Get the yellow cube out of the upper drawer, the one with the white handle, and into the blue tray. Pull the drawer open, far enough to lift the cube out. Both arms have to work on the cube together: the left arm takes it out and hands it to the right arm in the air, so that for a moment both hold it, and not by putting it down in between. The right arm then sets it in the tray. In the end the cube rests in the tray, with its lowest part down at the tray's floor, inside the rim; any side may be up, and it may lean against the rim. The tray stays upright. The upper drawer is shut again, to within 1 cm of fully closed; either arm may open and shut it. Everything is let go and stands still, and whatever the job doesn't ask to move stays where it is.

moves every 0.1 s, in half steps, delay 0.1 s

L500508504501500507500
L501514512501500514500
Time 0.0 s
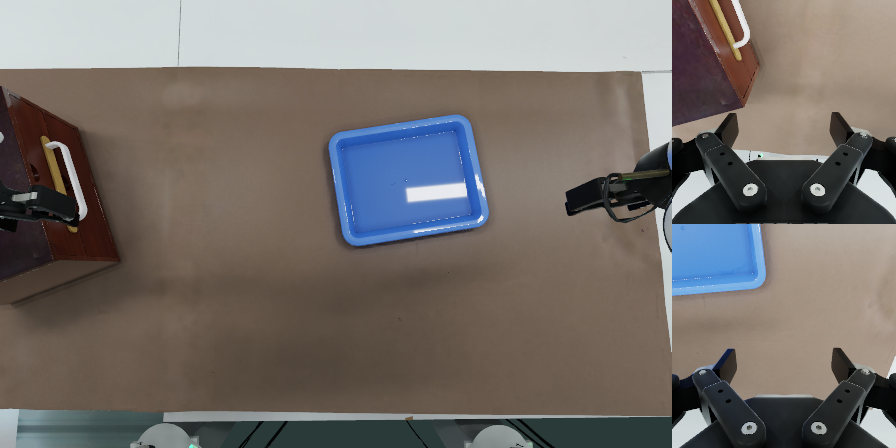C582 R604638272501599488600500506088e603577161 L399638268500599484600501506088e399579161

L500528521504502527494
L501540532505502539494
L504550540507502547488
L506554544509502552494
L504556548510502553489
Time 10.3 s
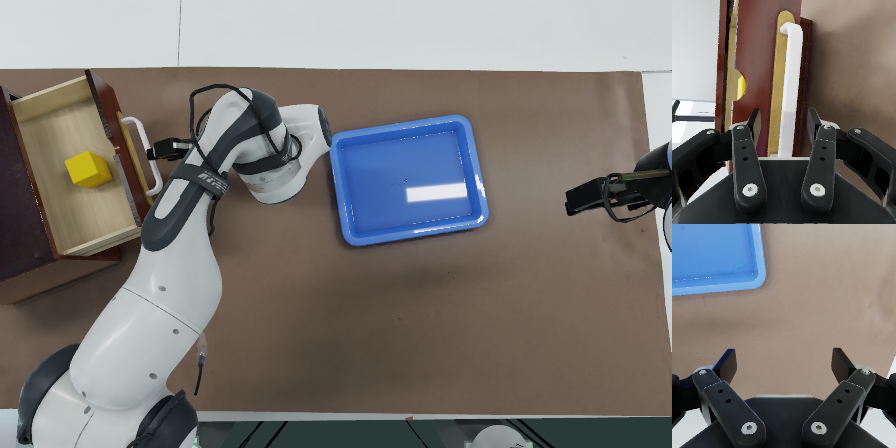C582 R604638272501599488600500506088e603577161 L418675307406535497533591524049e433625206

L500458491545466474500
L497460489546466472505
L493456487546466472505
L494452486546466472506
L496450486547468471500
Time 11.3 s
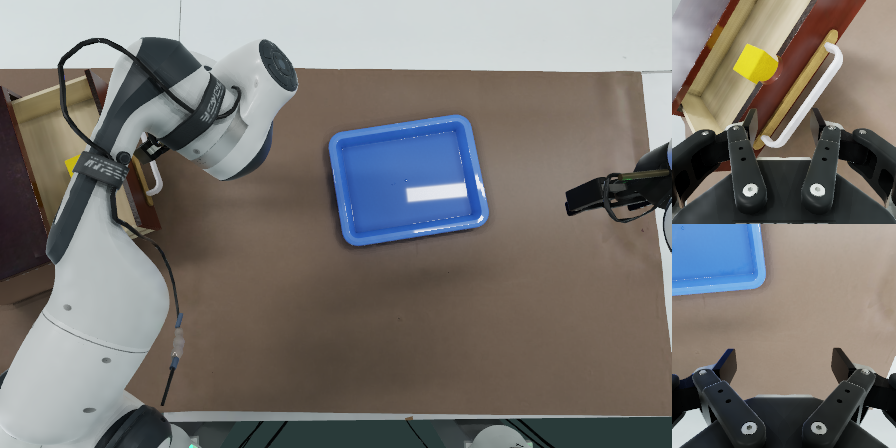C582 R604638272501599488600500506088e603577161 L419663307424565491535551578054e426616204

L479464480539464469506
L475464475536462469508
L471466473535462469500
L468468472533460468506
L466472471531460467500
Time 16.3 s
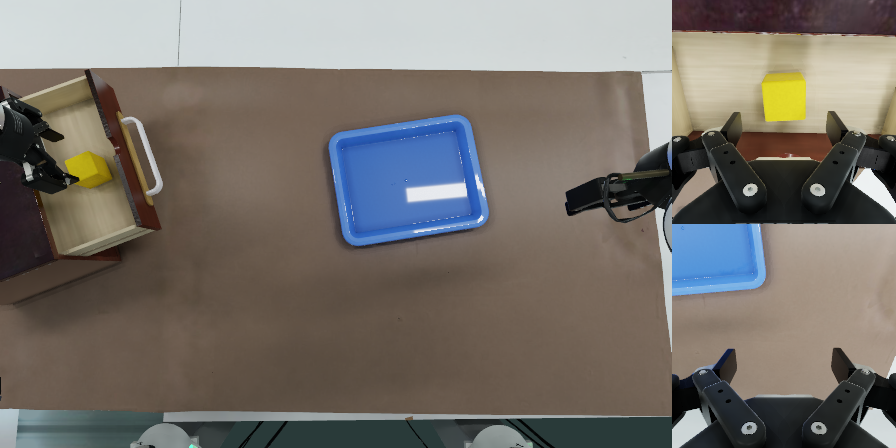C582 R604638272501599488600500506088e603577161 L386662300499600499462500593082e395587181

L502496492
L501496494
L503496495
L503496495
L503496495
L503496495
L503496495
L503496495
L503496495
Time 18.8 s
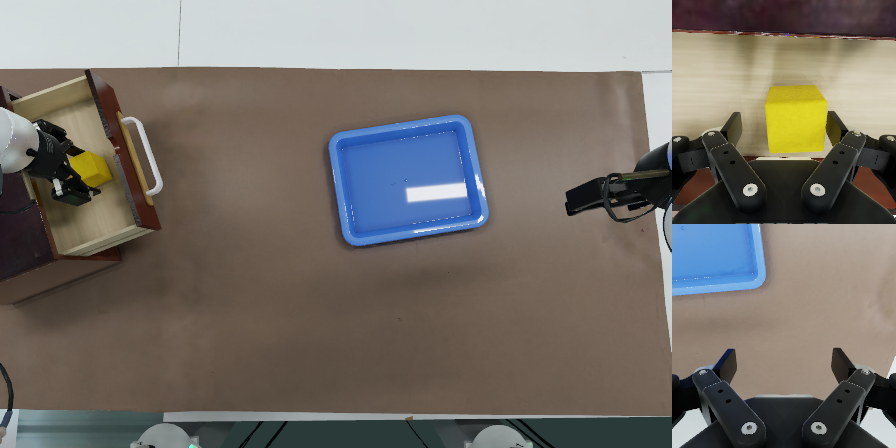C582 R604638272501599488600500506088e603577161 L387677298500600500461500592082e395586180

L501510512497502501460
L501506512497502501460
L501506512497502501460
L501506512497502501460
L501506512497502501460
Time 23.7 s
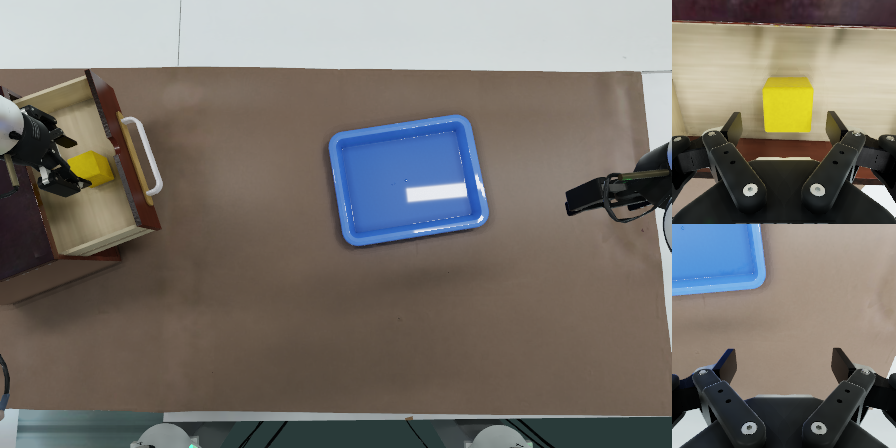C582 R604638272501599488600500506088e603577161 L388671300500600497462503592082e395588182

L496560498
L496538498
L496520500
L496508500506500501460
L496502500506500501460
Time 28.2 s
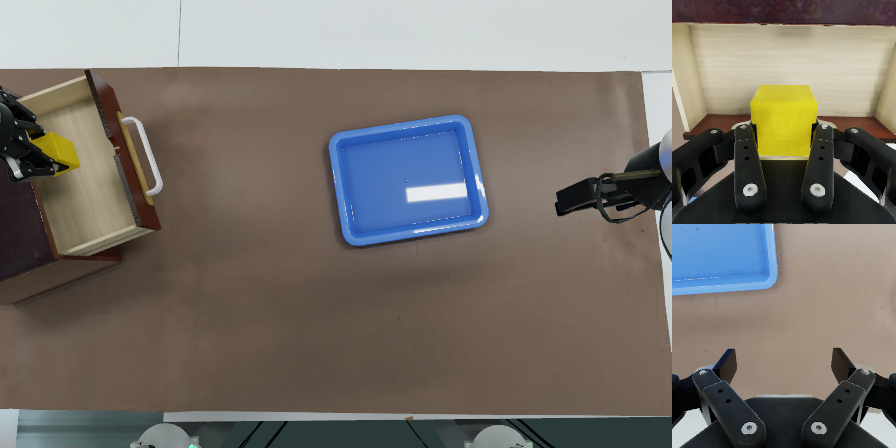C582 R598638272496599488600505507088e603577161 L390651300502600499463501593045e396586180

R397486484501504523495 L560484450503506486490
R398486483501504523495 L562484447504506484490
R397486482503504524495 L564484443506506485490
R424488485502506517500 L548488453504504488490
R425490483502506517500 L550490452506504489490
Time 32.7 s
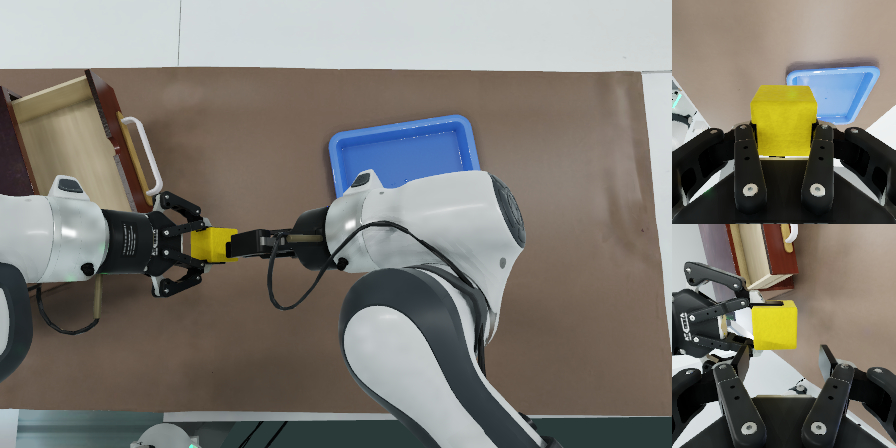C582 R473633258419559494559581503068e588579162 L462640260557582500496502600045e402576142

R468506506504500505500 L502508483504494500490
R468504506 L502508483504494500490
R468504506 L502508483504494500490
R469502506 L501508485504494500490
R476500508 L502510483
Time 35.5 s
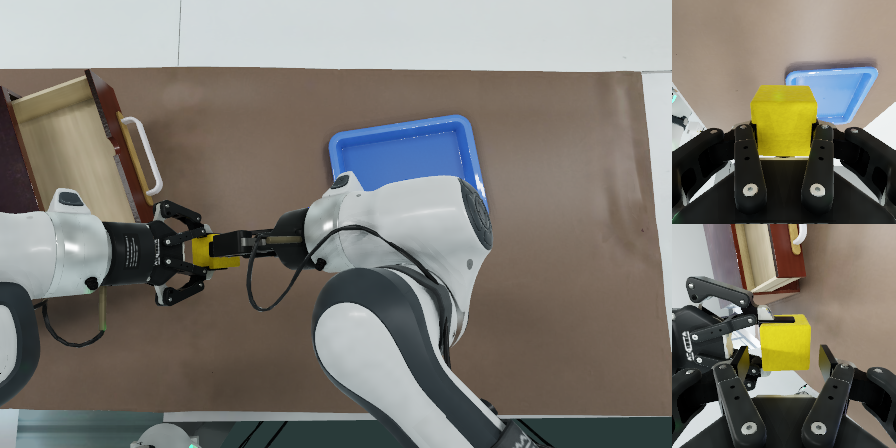C582 R466635258418557495557582504068e586581165 L463641258557582504494500600045e402576138

R451536494
R453538500
R455534503
R469522508
R479512509
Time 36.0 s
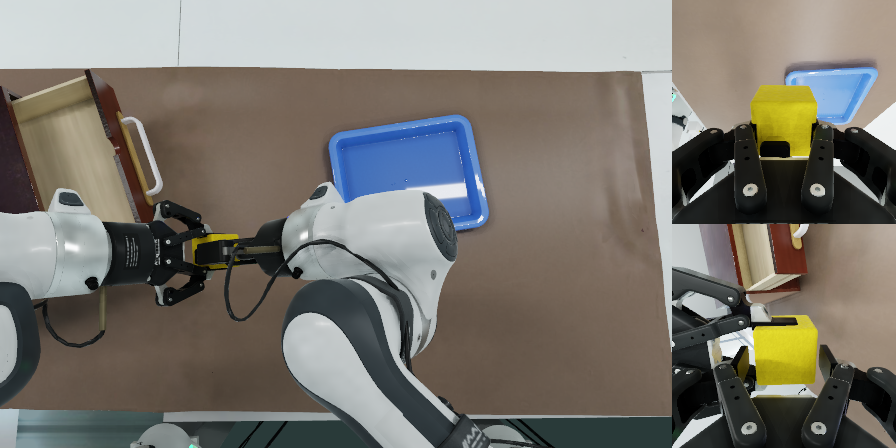C582 R459641256418558495557582505068e583582167 L463641258556582504494500600045e402576138

R488504510499500502460
R494500508499500502460
R494500506499500502460
R495502504500500500460
R496500503500500500460
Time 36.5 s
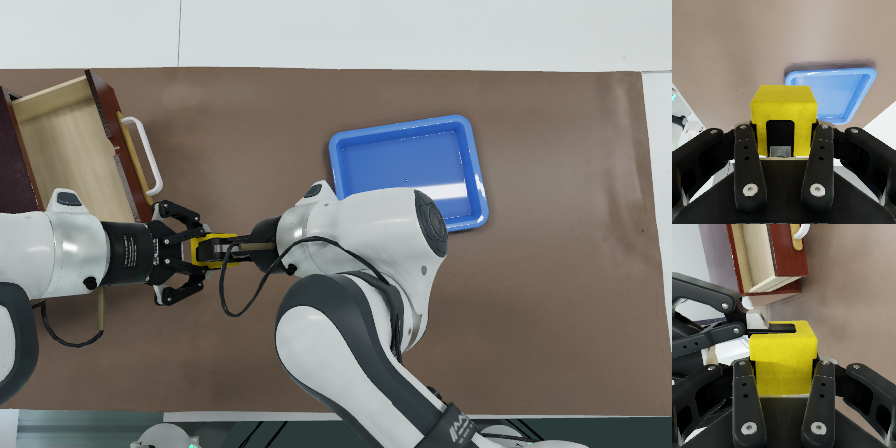C582 R458642257418557495557582504045e582583168 L462641258556582504493500600045e402576138

R496500503498500499460
R496500503498500499460
R496500503
R496500503
R496500503
R496500503
R496500503 L503500499500502500526
R496500503 L501498498500502500526
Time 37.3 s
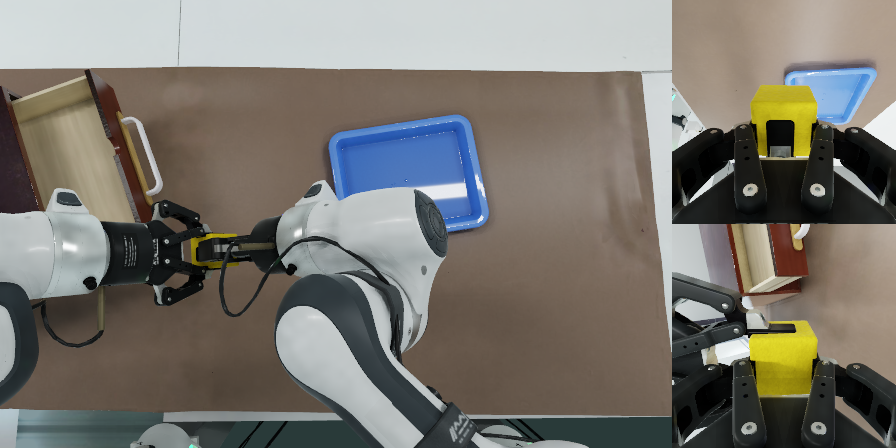C582 R458642257418557495557582504045e582583168 L462641258556582504493500600045e402576138

R496500503 L501498498500502500526
L500496500500502500520
R523506499498500495490 L480478503499500502507
R549506497501500489490 L462460507
R579508501501500485490 L447472531496496512500
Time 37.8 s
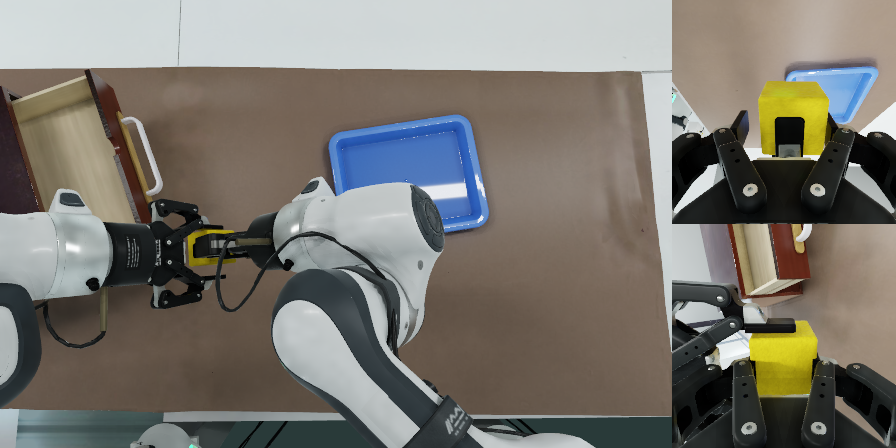C582 R457642259418557495557582504045e582584169 L463641258556582504494500600070e402576138

R604510505500500479490 L434490553494494524500
R610508502500500479490 L432512564493492530500
R614514502501500476490 L442534580489492533500
R615522500502500474490 L450550591488492536500
R614530499501500473490 L454558596488492536500
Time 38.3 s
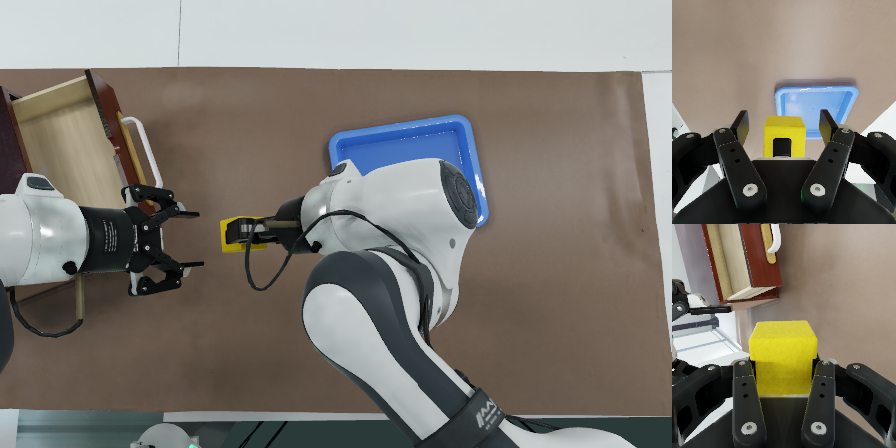C582 R470644264425566495566575505045e584583169 L454640264546589506488500599070e402576142

R612536502501500473490 L454562600487492538500
R609540508499502472490 L450560603487492538500
R605542510501502473490 L449558600488492536500
R602542513501502473490 L447556601488490536500
R598544516501500473490 L447556601489490537500
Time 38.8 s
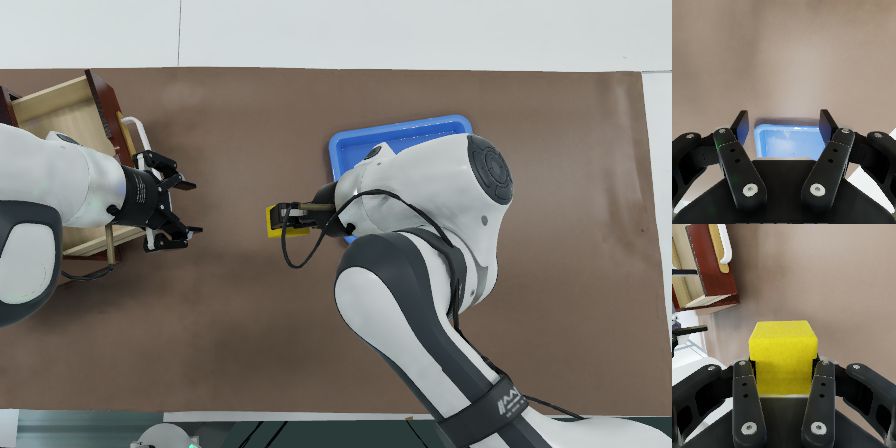C582 R488651271438578496578562506045e587583170 L447652279524597502482503598070e404579160

R594546518499500472490 L448556599489490537500
R593548522499500472490 L450556598489490537500
R590550527498500474490 L450558598488490539500
R583546530500500475490 L450558598488490539500
R583544535500500475490 L446562598488488539500
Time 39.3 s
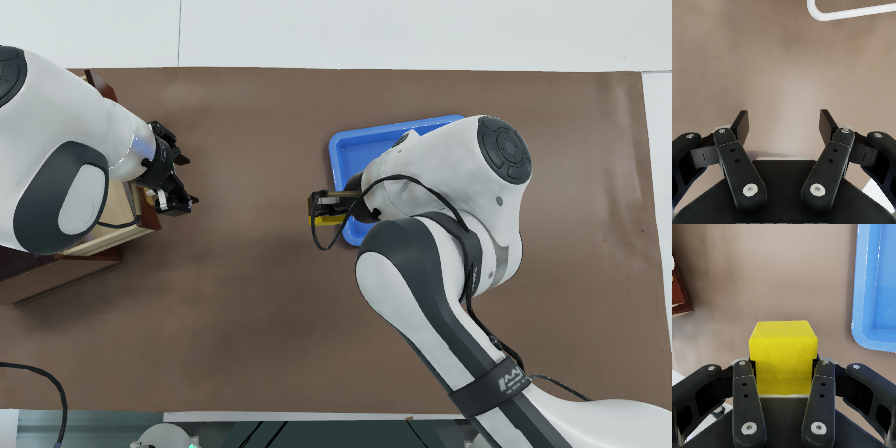C582 R503659276451587497587549506045e588583172 L441660291506600498476504597070e406585176

R582542537500500475490 L439564599490488540500
R581540536498500474490 L435566597490488540500
R582542537498500474490 L429568587491488538500
R582542537498500474490 L424570575492490537500
R581540536500500475490 L422568567493490535500
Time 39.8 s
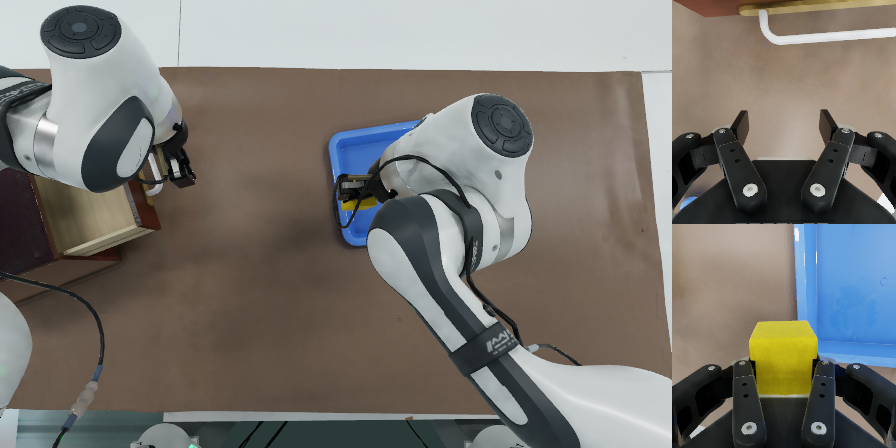C582 R517668284466594499594534507045e587586177 L434671303487599492470504595070e409597193

R581542536500500475490 L412562551494490533500
R581542536500500475490 L403556537495492531500
R581540536497500476490 L400550526497492528500
R579544535497500476490 L394532507497494523500
R579548535499500477490 L392518495500496518500
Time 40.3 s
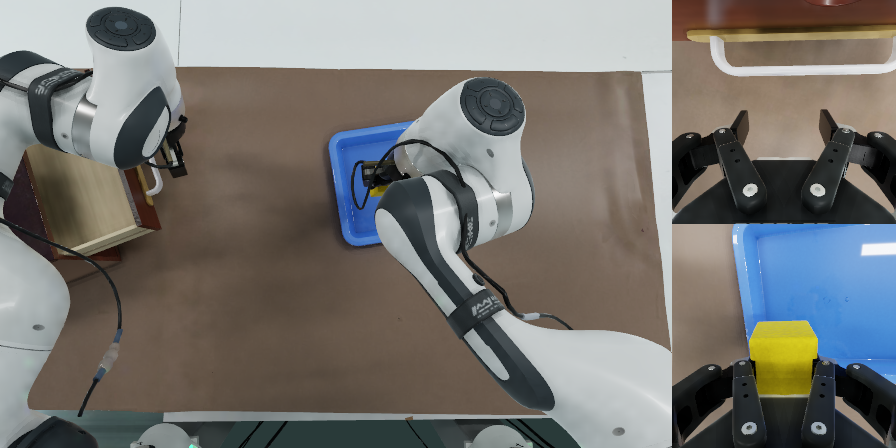C582 R533678293484599500598516507045e586590183 L421683309474596487465503594070e411605201

R574548532499500477490 L392510486500498513500
R565556527500500479490 L384506475501500512500
R559564525499500481490 L376500466499502511500
R549558519499500484490 L377498462499504511500
R535566514499500488490 L367496457499504511500
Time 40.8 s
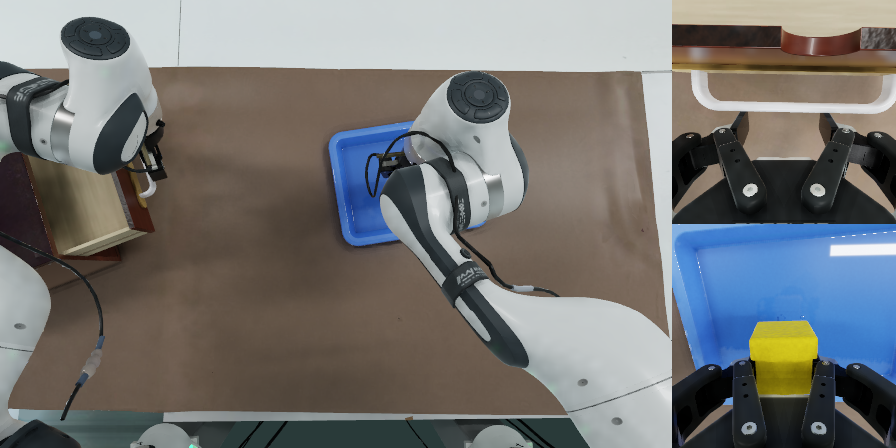C582 R544690299497600499600503507045e585595189 L410684307473595487463502593070e407601198

R522570509501500494490 L361496454497504510500
R515564506 L368498455496504512500
R511552501 L371498457496504512500
R511540497 L381500460496504512500
R512526495 L391500463496504512500
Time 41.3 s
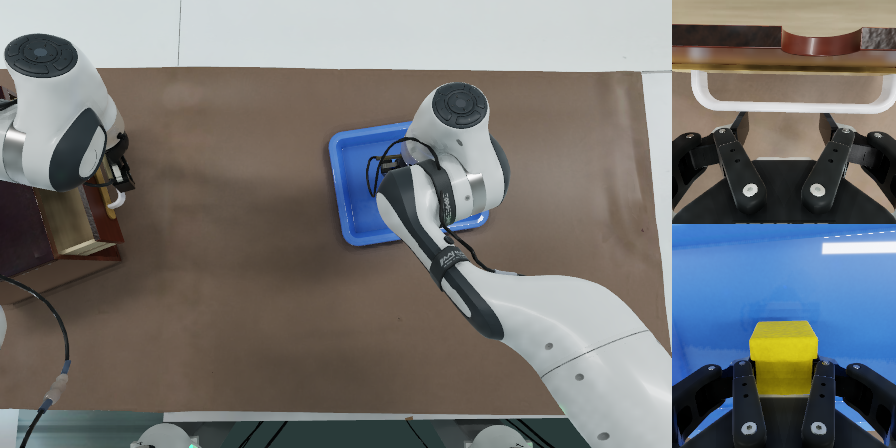C582 R546701301499600499600501507045e584600193 L396684302473595487463501593070e403596193

R511518492 L399500465496504512500
R512514490 L409500470497504510500
R512512490 L416500474497504510500
R513512489 L422500477497504510500
R513514489 L426500477496504512500
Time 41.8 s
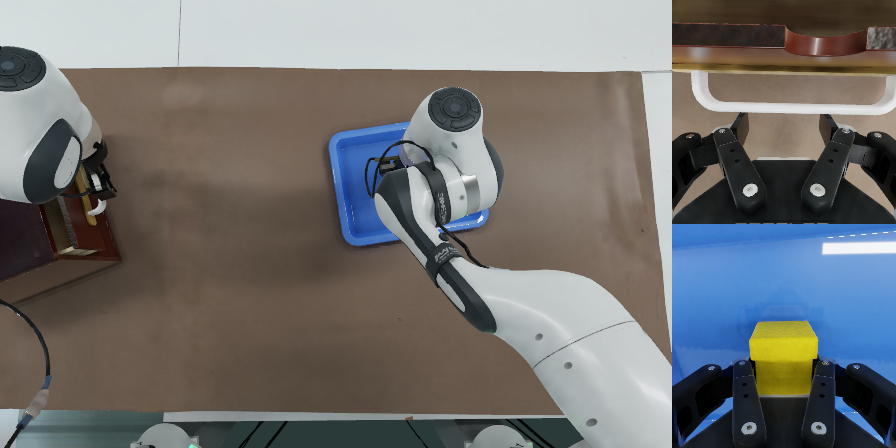C582 R546705302499600499600501507045e583601194 L388684299473595488462501593070e401593189

R513514489 L428500478496504512500
R514514487 L429498481496504512500
R514514487 L429498481497504510500
R514510487 L431498481497504510500
R514506487 L436498484497506510500
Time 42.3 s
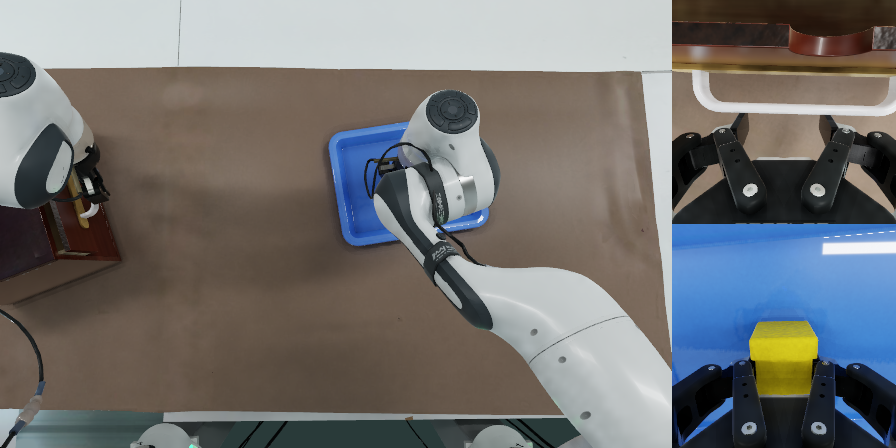C582 R546707302499600499600501507045e583602195 L385684297472595487462501592070e400592188

R514502487 L439498486497506510500
R514502487 L446498487497504510500
R514502487 L446498487496504512500
R513502484 L447498488496504512500
R513500484 L447498490496504512500
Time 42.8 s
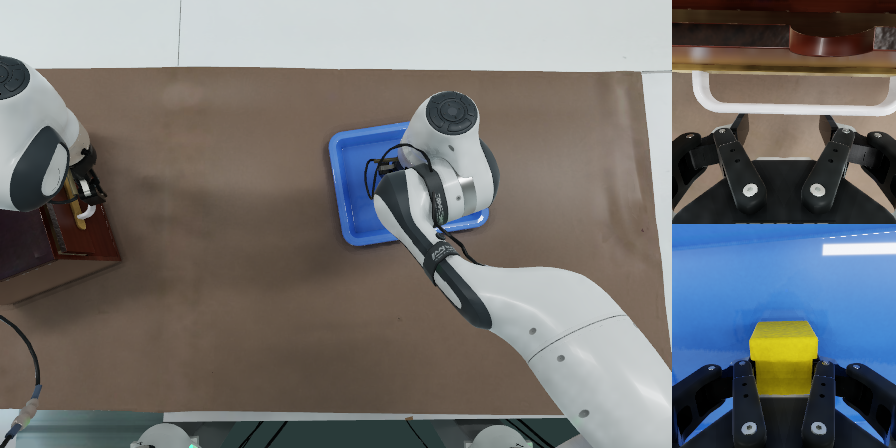C582 R546708302499600499600501507045e583602195 L384684297472595488462501593070e399591188

R513500484 L447498490497504510500
R513500484 L447498490497504510500
R510500485 L447498490497504510500
R510500485 L447498490497504510500
R510500485 L447498490497504510500
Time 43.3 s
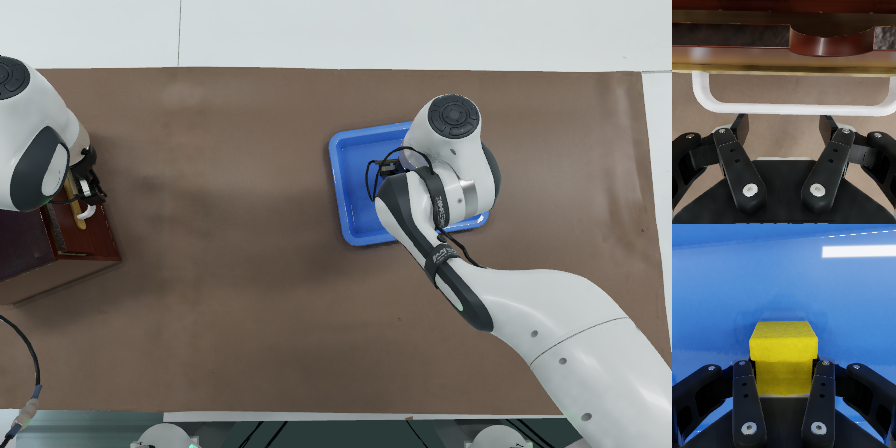C582 R546708302499600500600501507045e583601194 L383684296472595488463501593070e399591187

R507500486 L453496491497504510500
R507500488 L467496494499502506500
R504500488 L481496497
R504500488 L483494498
R504500488 L483494498
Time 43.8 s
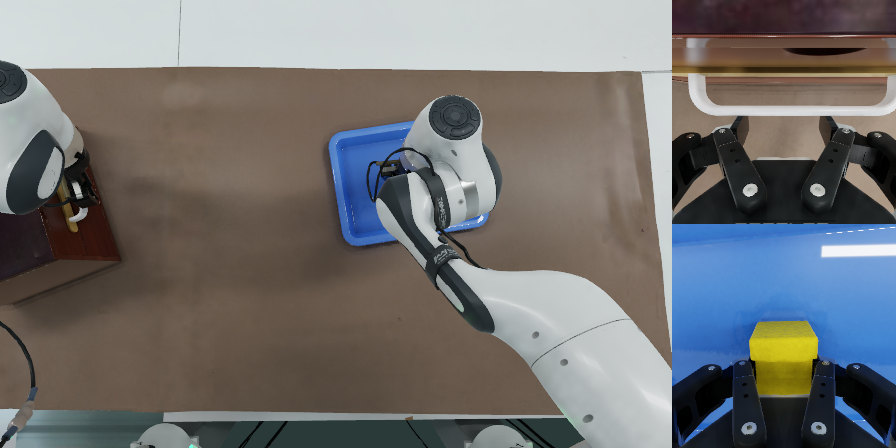C582 R547708301499600500600501506045e583601194 L379685296470594487464501593070e399591187

R504500488 L483494498
R504500488 L483494498
R504500488 L483494498
R503500490 L483494498
R502500492 L483494498
R501500494 L483494498
L483494498
L483494498
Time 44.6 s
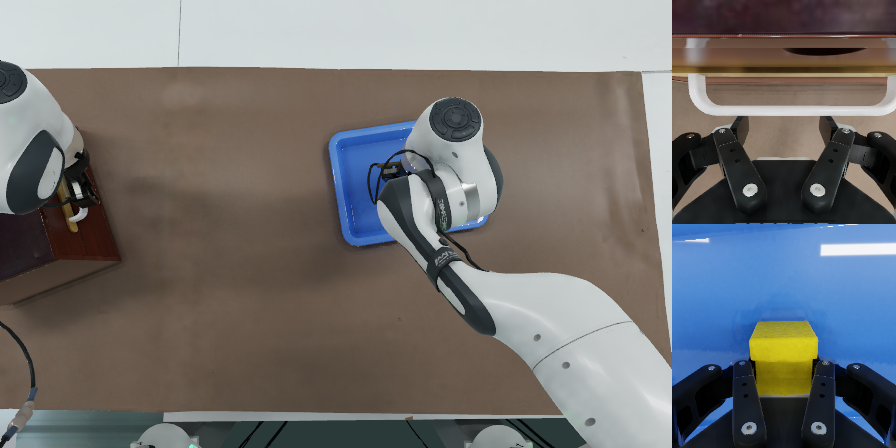C582 R548708300500600500600500507045e583600194 L379685296469594487464501593070e399591187

L483494498
L483494498
R498498499500498500534 L502486505
R498496499500498500534 L522476514
R498484499500498500534 L535450519
R499472502500500500526 L549426523
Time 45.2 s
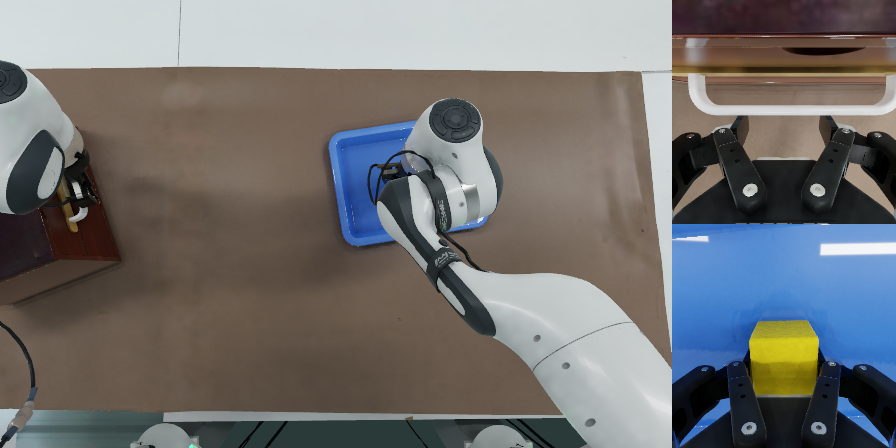C582 R548708300500600499600500507065e584600193 L380683296469594488464500593070e399591187

R498460504500500500513 L559414525
R498428504 L561392526
R499398502 L559376525
R498368504 L554376522
R496350507 L550384522
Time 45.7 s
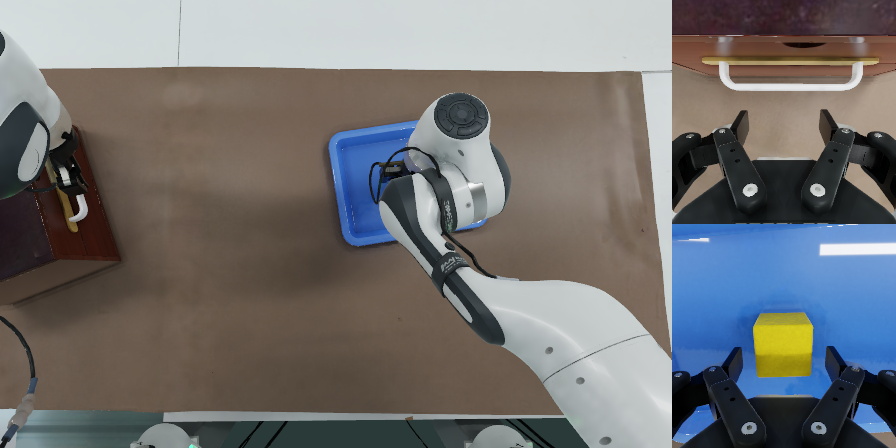C582 R548698299500600500600500507078e584597190 L386663298467594488464499593070e401591187

R495374509 L542426520
R494410511 L534466518
R495446513 L529498518495502497500
R495468513 L527514517495502497500
R494474515 L527516517495502497500
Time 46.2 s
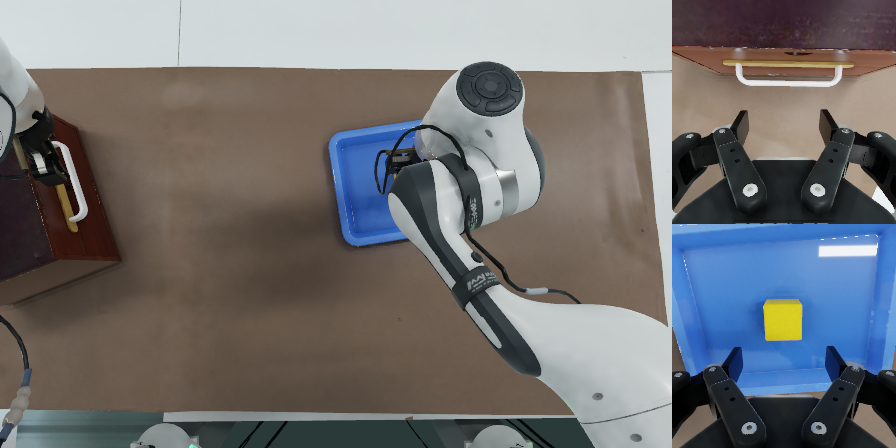C582 R548681298500600500600500507078e586593186 L388652299467594489463498593070e402591187

R494472515 L527512517495502497500
R494468515 L526508516
R494468515 L527506514
R493472512 L527508514
R493478512 L527508514
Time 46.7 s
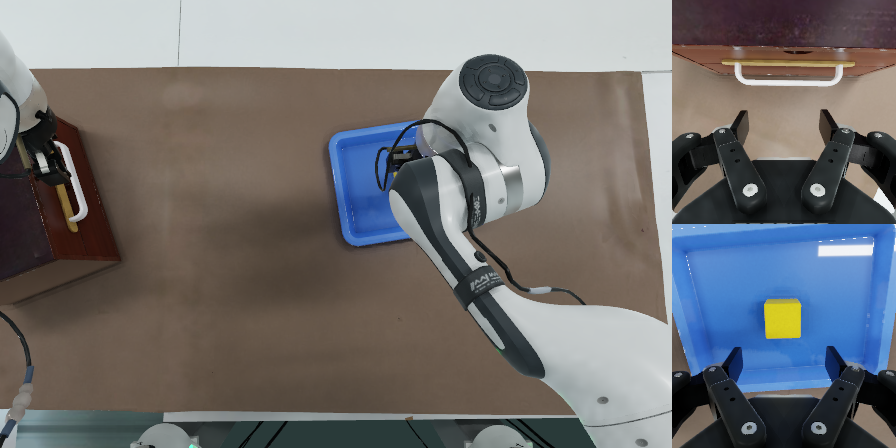C582 R548679299500600500600500507078e586593186 L388653299467594488463498593070e402591187

R494482511 L527508514
R494484511 L527508514
R494486511 L527508514
R494486511 L527508514
R494486511 L526506516
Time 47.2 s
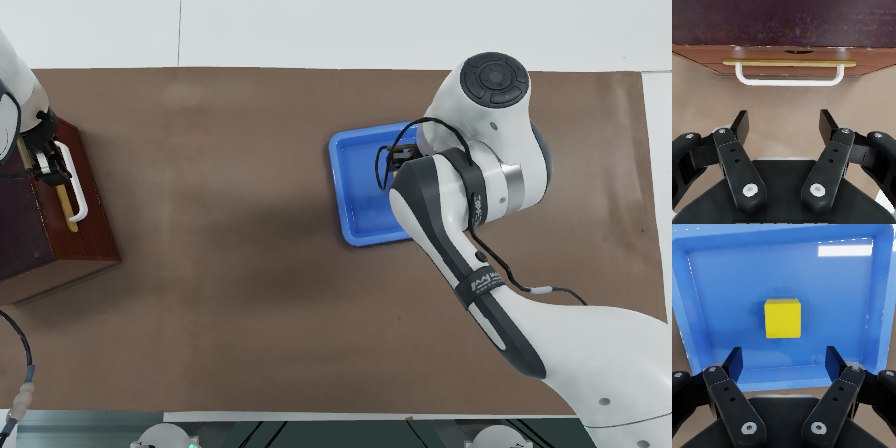C582 R548678299500600500600500507078e586593186 L388654299467593487463500593070e403592188

R494486511 L521500516
R494486511 L514492512
R493486512 L506488506
R493492512 L502488501
R493498512 L500492496
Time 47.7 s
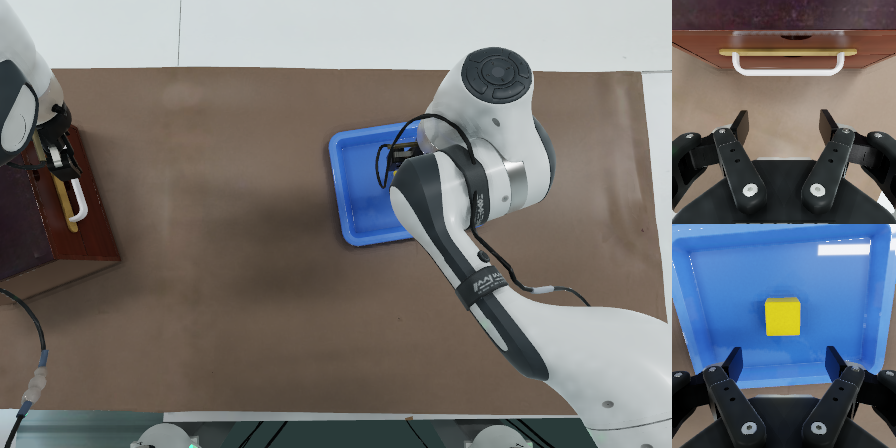C582 R548676299500600499600500507078e586593186 L391655301467593486464501593070e403594191

R494506511 L500498496
R494508511 L500500496
R494506511 L501502494
R494506511 L501502494
R495504509 L500502496
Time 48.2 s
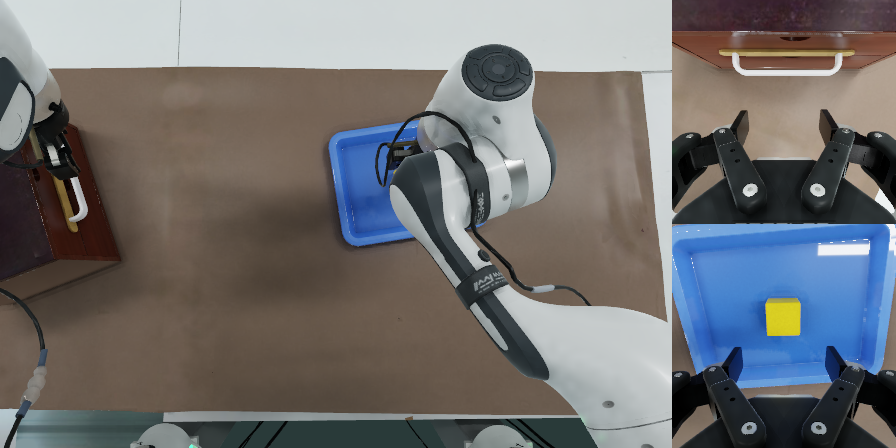C582 R548676299500600499600500507078e586593187 L391654301467593487464501593070e403594191

R495504509 L500502496
R495504509 L500502496
R495504509 L500502496
R495504509 L500502496
R495506509 L500502496
R496506507 L498502495
R496504507 L497500494
R497502505 L496500495
R498500504 L496500495
L496500495
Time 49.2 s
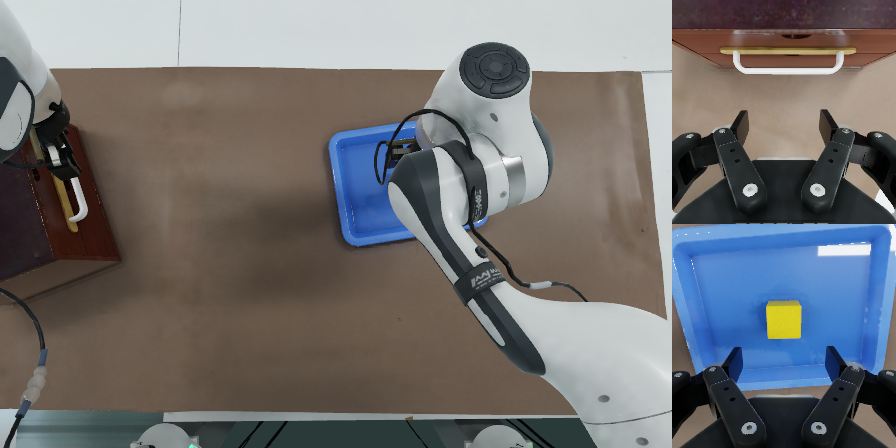C582 R548676300500600499600500507078e586594187 L391654301468594487464501593070e403594191

L496500495
L496500495
L496500495
L498500495
L500500496
L500500496
L500498496
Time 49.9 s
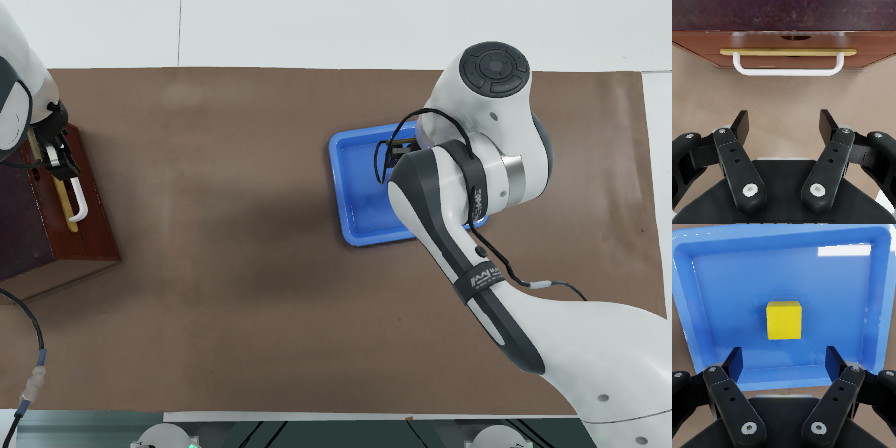C582 R547676300500600499600500507078e585594188 L391654301468594486464501593070e403594191

L500498496
L500498496
L500498496
L500498496
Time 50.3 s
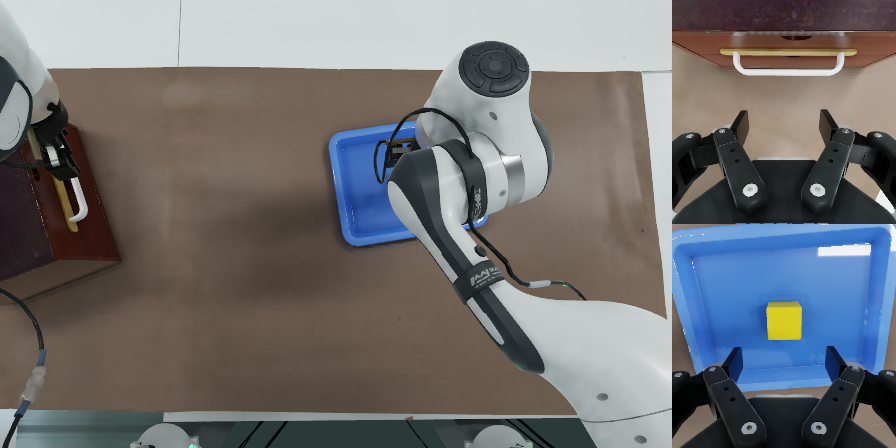C582 R547676300500600499600500507078e585594188 L391654301468594486464501593070e403594191

done
